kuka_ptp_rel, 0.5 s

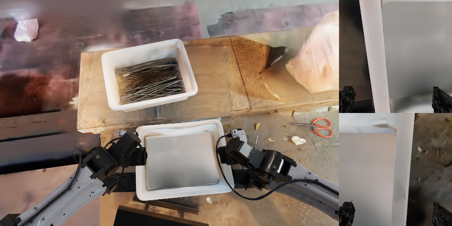R joints 56 43 30 -57 12 48, 119 -193 91, 36 17 -92, 11 -98 -14, 75. L joints -44 47 34 -61 5 -46, 103 188 93, 13 -26 -96, -1 -97 26, 75. Camera 26 50 856, 33 0 -94, -3 -100 -1

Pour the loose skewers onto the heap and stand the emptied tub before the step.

R: PTP_REL {A1 -11.37, A2 0.05, A3 7.41, A4 -5.28, A5 -3.04, A6 -11.05}
R: GRIP(75.5)
L: PTP_REL {A1 9.30, A2 1.23, A3 7.86, A4 -6.16, A5 1.96, A6 9.45}
L: GRIP(75.0)
